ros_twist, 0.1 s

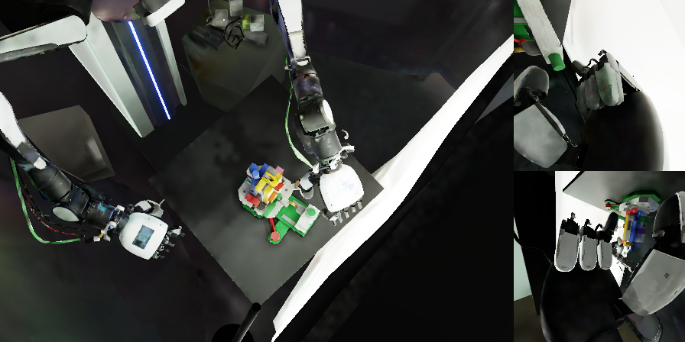R 400 -299 126, -6 79 -61, -100 -8 -1, 55, tips 35 114 71, 39 35 78, 22 74 5, 36 74 -9, 47 74 -25. L 636 -8 161, -7 -70 -71, 100 -2 -8, 38, tips 43 -105 76, 42 -39 78, 28 -73 16, 41 -70 3, 56 -67 -11. Camera 691 -271 1244, -19 19 -96, 70 71 0

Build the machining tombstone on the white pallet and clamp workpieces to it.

right_twist: {linear: {x: 0.000, y: 0.000, z: 0.000}, angular: {x: 0.00, y: 0.00, z: 0.00}}
right_gripper: {position: 0.060}
right_thumb: {thumb_x: 0.000, thumb_y: 0.000, thumb_z: 0.000}
right_index: {index_x: 0.000, index_y: 0.000, index_z: 0.000}
right_middle: {middle_x: 0.000, middle_y: 0.000, middle_z: 0.000}
right_ring: {ring_x: 0.000, ring_y: 0.000, ring_z: 0.000}
right_little: {little_x: 0.000, little_y: 0.000, little_z: 0.000}
left_twist: {linear: {x: 0.011, y: -0.008, z: -0.011}, angular: {x: 0.00, y: 0.00, z: 0.00}}
left_gripper: {position: 0.044}
left_thumb: {thumb_x: 0.000, thumb_y: 0.000, thumb_z: 0.000}
left_index: {index_x: 0.000, index_y: 0.000, index_z: 0.000}
left_middle: {middle_x: 0.000, middle_y: 0.000, middle_z: 0.000}
left_ring: {ring_x: 0.000, ring_y: 0.000, ring_z: 0.000}
left_little: {little_x: 0.000, little_y: 0.000, little_z: 0.000}
